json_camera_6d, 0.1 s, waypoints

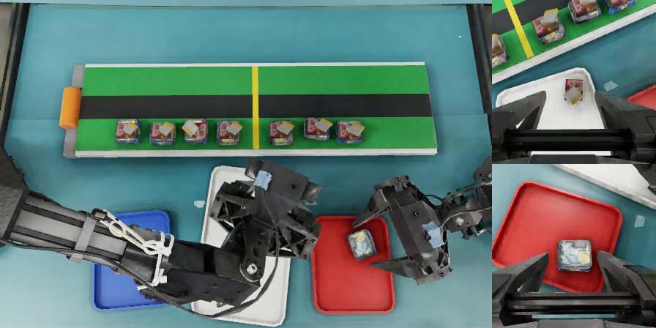R 193 125 650, -62 42 67, -33 -91 26, 57. L 45 48 650, 27 -41 87, 91 40 -10, 60. Camera 685, 0 -28 -96
{"right": {"position": [0.193, 0.125, 0.650], "rotation": [-0.714, 0.055, -0.698, -0.327, -0.908, 0.263], "gripper": 0.057}, "left": {"position": [0.045, 0.048, 0.650], "rotation": [0.307, -0.823, -0.479, 0.913, 0.397, -0.098], "gripper": 0.060}}

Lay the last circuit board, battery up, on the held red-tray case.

{"right": {"position": [0.191, 0.125, 0.650], "rotation": [-0.708, 0.047, -0.705, -0.323, -0.909, 0.263], "gripper": 0.058}, "left": {"position": [0.050, 0.043, 0.637], "rotation": [0.283, -0.822, -0.493, 0.914, 0.387, -0.120], "gripper": 0.061}}
